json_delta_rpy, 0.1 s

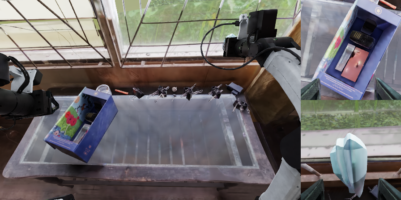R 562 -290 288, 82 -2 -57, -3 -100 0, 60. L 273 357 302, 48 5 -88, 16 -99 3, 60. Camera 4 1 709, 58 6 -81, 2 -100 -6

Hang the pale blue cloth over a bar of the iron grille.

{"right": {"position": {"x": -8.8, "y": -0.1, "z": 7.2}, "rotation": {"roll": 0.0, "pitch": -0.5, "yaw": 0.0}, "grip": 0.62}, "left": {"position": {"x": -0.3, "y": 0.1, "z": -0.2}, "grip": 0.62}}
